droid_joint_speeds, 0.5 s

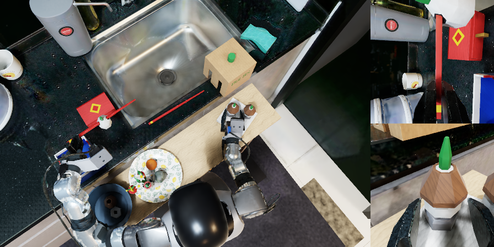R joints 3 -9 5 12 17 -15 -25, 327 -261 -56, 91 -40 -9, -40 -92 2, 52. L joints -23 68 24 -14 11 14 -72, 334 267 175, 87 -23 -43, -47 -17 -87, 6. Camera 4 45 1070, 29 -10 -95, -33 -95 0

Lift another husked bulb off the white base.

[0.00, 0.00, 0.00, 0.00, 0.00, 0.00, 0.00, 0.32, 0.19, 0.02, 0.40, 0.69, -0.05, -0.81, -0.04, 1.00]
